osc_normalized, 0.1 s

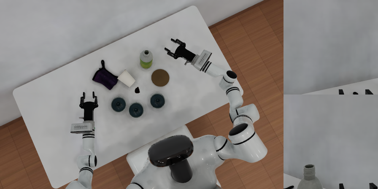R 490 -270 185, 87 46 -15, 48 -88 7, 51. L 464 207 138, 90 -40 -19, -40 -92 3, 42. Camera 180 49 1402, 13 -6 -99, -46 -89 0

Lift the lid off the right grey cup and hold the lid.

[-0.018, 0.038, 0.026, -0.014, 0.006, 0.044, -0.62, -0.026, -0.025, -0.001, 0.026, 0.009, -0.044, -0.32]
